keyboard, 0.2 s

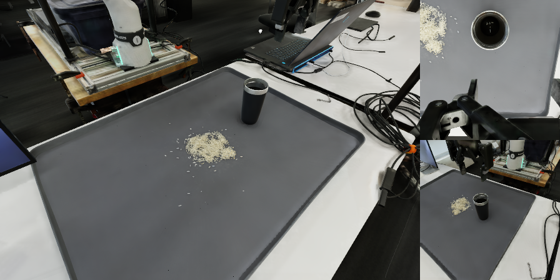R 195 180 529, -1 100 -1, 73 1 68, 84. Camera 463, 1 72 69, 100 -2 0

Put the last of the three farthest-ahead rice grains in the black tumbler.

> f1 z4
